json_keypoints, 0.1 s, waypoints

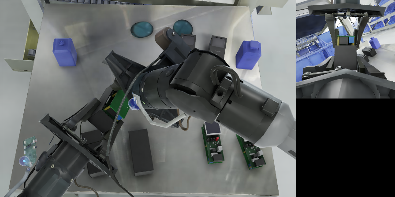R 231 51 210, 33 42 -84, 47 70 54, 34. L 199 93 183, 83 -55 1, -47 -71 -52, 40. Camera -4 20 712, 41 -1 -91, 1 -100 2
{"right": {"points": [191.6, -0.3, 310.8, 218.7, 31.6, 195.1, 244.1, 69.5, 224.1]}, "left": {"points": [99.0, 158.9, 181.9, 185.1, 71.3, 167.1, 213.1, 114.2, 198.6]}}

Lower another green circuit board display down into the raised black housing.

{"right": {"points": [194.7, 3.4, 307.9, 226.3, 42.4, 198.4, 235.6, 57.1, 208.2]}, "left": {"points": [98.9, 160.8, 182.1, 194.3, 87.5, 177.3, 203.6, 101.6, 187.9]}}
